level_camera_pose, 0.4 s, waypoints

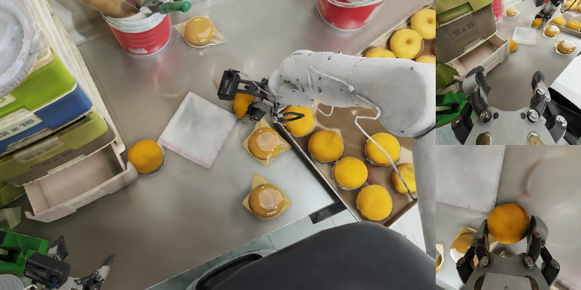R 80 987 400, -41 91 11, 26 0 97, 84. L -259 823 26, 27 40 88, 95 1 -30, 91. Camera 1001, 0 96 28, 100 0 0
R520747350459591511526500597084 L435706256527540588595501470091

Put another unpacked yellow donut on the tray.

R520747350459591511526500597075
